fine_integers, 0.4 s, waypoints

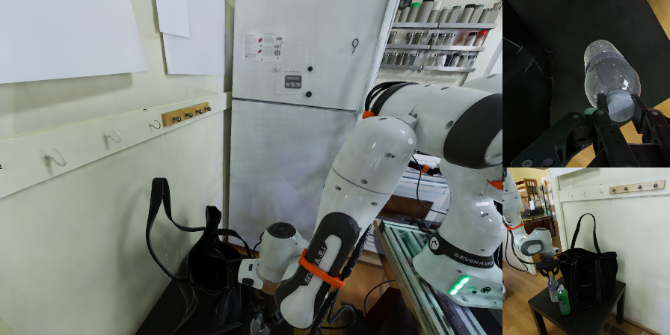R 498 198 192, 4 8 -100, -78 63 2, 28. Camera 480 556 879, 21 -88 -44, -96 -26 7
49847,19781,19200,-13200,27712,866,2816

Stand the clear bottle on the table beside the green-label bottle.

49776,19786,19223,-13211,27706,849,6763
